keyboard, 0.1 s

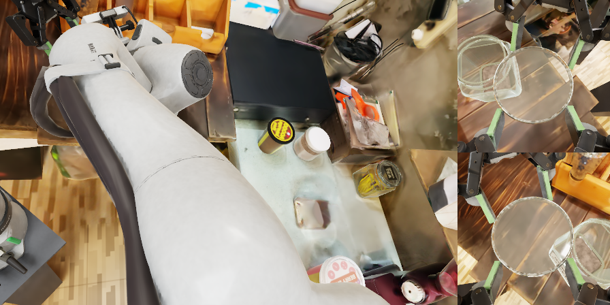R -75 603 473, -47 74 48, 71 0 71, 75. L -145 600 520, 59 76 -26, -41 0 -91, 74. Camera 875, 31 83 45, 94 -35 0

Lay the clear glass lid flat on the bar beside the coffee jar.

R> a12 f7 s8 x1 L> a11 f8 s8 e1 j1
